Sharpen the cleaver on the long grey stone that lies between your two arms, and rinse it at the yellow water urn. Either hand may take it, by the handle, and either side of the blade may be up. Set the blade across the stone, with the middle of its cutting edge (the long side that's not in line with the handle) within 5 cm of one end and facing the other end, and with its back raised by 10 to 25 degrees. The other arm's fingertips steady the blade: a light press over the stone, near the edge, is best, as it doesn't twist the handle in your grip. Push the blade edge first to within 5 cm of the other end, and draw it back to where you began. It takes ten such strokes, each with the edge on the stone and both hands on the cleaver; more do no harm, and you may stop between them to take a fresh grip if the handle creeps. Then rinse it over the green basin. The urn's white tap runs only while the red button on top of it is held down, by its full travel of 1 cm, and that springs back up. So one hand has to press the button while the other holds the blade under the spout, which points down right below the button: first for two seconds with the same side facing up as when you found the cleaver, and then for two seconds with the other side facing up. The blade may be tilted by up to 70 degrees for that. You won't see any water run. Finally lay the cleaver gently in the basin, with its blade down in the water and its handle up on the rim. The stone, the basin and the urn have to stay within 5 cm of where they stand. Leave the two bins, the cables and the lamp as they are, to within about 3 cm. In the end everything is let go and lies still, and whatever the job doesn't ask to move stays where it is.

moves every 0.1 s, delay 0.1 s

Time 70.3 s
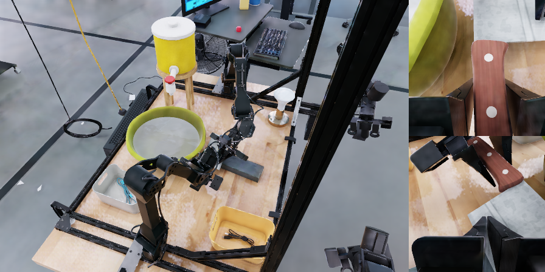C547 R513732424445562444428499570000 L495735417494574567589534470023

R523498487499502500500 L528500487
R525499487 L527501486499502500490
R525499487500502500500 L527500487
R525499487 L527501487500502500490
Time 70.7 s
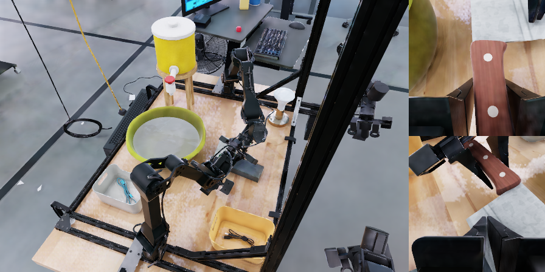C547 R523732419444562445430499571000 L506735412495575567588534468023

R525499487500502500500 L526501487500502500490
R525500487 L526501486499503500490
R524499487499502500500 L527500487
R525500487 L528500487
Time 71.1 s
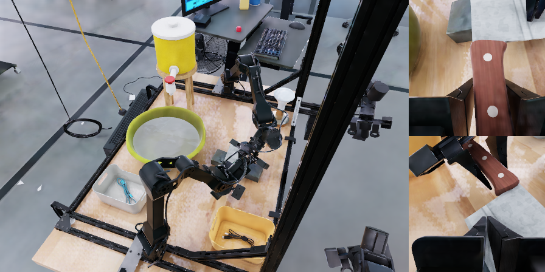C547 R533731414442561446431499573000 L516735407497575567587534465023

R520500489 L523500489500502500490
R516499491500501499500 L518500491
R508501496 L509501495
R502500499 L504500498
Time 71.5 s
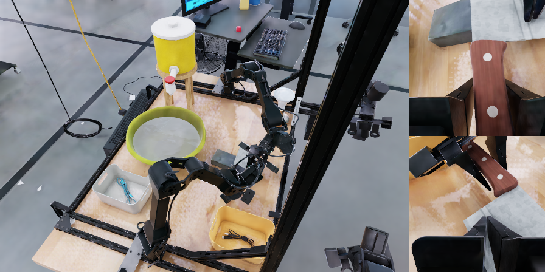C547 R540731411442562447432500574000 L523735404498574567587534464023

hold
hold
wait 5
R493501503 L493501502
R487501506 L486501504
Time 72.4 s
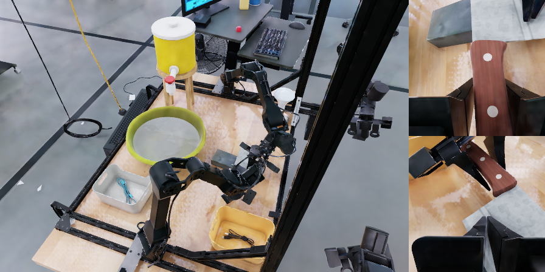C547 R540731411442562446432501574000 L523735404498574567587534464023

R481502509501499500500 L478502508500498500490
R477502511 L474501511
R475502513500498501500 L473501512
R475501513 L473500513500498500490
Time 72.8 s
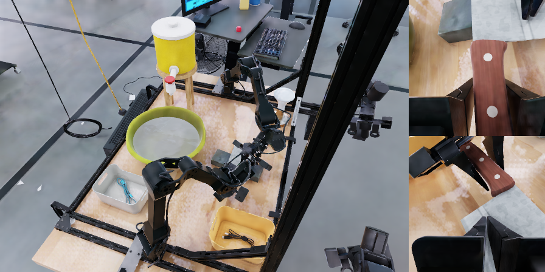C547 R531731415442561446432500573000 L514736407498575566587534465023

R475502513 L473500513
R475501512501499500500 L472500513500497501490
R475501514 L472500513
R476501513501498500500 L473500512
